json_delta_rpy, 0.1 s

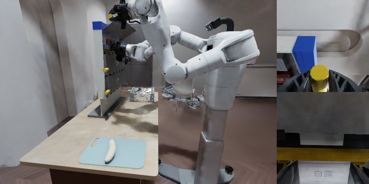R 704 -1 495, 99 0 17, 0 100 -1, 66. L 610 90 636, 87 -50 -1, 1 0 100, 20. Camera 317 903 447, 17 -95 -27, -98 -17 0

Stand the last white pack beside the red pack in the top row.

{"right": {"position": {"x": -7.5, "y": -0.2, "z": 0.1}}, "left": {"position": {"x": 0.0, "y": 0.3, "z": 0.7}, "grip": 0.18}}
